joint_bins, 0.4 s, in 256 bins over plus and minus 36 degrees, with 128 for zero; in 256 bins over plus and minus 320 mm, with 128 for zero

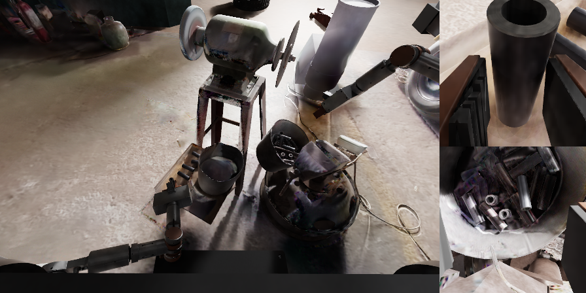R joints -20 35 20 -69 95 71 -12, 719 -405 317, 18 35 -92, 58 -80 -19, 45. L joints -82 -93 150 -75 70 81 -108, 523 217 59, 84 24 -49, 29 -96 3, 21. Torso joints 232. Base. Camera 156 -2 856, 59 1 -81, 0 -100 -1

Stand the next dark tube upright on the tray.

128 128 128 128 128 128 128 158 133 123 119 131 138 119 130 57 128 128 128 128
